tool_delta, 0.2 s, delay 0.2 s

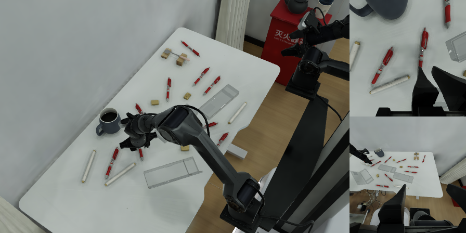R 426 877 954, -69 66 32, 45 3 89, 100. L -141 1173 688, -2 98 22, 95 -6 32, 29. Camera 1232, 0 82 58, 100 0 0

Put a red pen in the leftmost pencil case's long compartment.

R500500500 L520495507504500510501
